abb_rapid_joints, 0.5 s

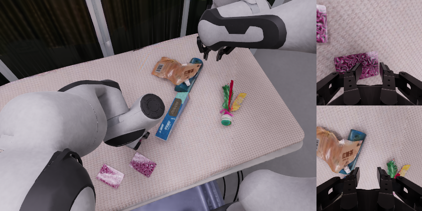R joints -66 16 56 -124 -18 132 -19, 541 -359 180, 0 -1 -100, -43 -90 1, 34. L joints -17 22 -14 -136 57 150 101, 435 10 26, 24 24 -94, 70 63 34, 36. Camera 98 13 893, 41 -15 -90, -35 -94 0
T_ROB_R: MoveAbsJ [-66.0,15.7,56.2,-124.4,-17.8,131.8,-18.6], vmax, fine, tool0;
T_ROB_R: g_MoveTo 33.7;
T_ROB_L: MoveAbsJ [-16.7,22.2,-14.3,-135.5,57.2,150.5,100.5], vmax, fine, tool0;
T_ROB_L: g_MoveTo 35.8;

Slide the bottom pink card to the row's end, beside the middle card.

T_ROB_R: g_MoveTo 34.2;
T_ROB_L: MoveAbsJ [-17.3,20.8,-14.2,-138.3,59.6,152.5,99.5], vmax, fine, tool0;
T_ROB_L: g_MoveTo 35.9;
